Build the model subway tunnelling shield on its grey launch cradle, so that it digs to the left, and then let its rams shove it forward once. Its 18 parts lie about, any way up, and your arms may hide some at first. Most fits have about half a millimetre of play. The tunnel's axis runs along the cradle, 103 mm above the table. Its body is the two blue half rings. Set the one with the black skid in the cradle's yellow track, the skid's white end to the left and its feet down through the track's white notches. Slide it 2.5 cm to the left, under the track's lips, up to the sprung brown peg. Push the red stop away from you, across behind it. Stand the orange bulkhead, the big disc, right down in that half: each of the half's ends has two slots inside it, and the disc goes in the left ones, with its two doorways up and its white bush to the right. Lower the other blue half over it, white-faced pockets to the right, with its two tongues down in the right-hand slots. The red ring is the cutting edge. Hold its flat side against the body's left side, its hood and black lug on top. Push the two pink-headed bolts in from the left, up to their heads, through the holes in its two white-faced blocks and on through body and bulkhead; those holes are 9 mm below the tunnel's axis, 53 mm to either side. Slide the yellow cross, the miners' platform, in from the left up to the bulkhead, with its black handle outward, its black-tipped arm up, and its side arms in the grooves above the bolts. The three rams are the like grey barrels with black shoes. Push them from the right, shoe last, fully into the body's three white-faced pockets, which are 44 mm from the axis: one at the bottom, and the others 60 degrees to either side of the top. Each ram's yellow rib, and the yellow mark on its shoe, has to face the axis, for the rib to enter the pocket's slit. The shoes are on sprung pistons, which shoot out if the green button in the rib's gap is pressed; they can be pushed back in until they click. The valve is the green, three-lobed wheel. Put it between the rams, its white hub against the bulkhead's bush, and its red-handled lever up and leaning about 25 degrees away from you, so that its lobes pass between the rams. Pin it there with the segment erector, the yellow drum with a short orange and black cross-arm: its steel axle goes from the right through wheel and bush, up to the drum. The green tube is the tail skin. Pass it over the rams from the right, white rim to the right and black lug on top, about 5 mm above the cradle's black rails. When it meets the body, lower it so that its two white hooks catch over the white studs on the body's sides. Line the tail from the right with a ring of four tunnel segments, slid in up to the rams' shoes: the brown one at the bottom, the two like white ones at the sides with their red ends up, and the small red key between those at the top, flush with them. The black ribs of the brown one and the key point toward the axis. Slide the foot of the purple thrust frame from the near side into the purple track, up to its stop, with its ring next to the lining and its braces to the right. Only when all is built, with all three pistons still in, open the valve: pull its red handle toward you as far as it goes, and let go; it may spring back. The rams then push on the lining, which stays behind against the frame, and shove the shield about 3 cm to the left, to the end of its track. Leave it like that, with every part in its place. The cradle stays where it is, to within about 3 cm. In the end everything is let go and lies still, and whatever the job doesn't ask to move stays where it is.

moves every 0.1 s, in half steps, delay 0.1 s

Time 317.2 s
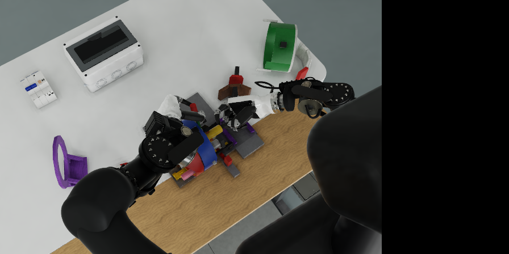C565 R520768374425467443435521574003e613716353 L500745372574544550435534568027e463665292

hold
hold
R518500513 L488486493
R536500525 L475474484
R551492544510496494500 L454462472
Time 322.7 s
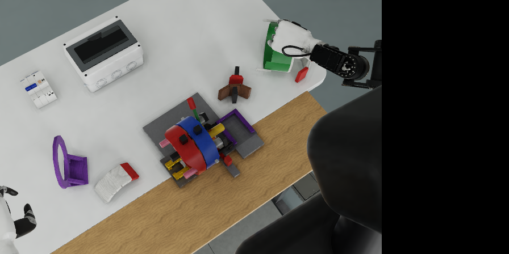C565 R566758433508597522400507505025e630687364 L409722309530560574433459562027e447653221

hold
hold
R498500499500500500472
R498500499500500500472
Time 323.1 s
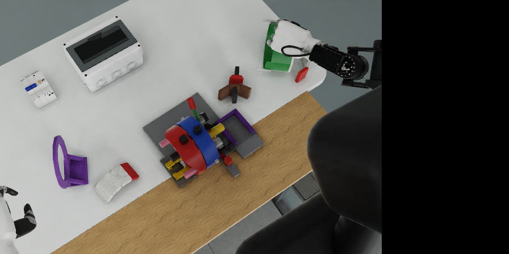C565 R566758434508597523400507505020e629687364 L409722309530560574433459562027e447653221

R498500499500500500488
R498500499500500500488
R498500499500500500488
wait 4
R500480500
R500462500
R494438499499494502490
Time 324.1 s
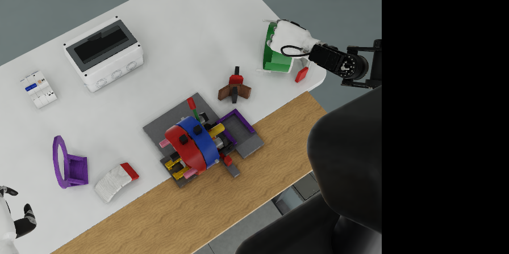C565 R565756433508597522400507505015e630685364 L409722309530560574433459562027e447653221

R486426492496490503490
R467424472486478504490
R449428451480466503490
R443434429480462503490
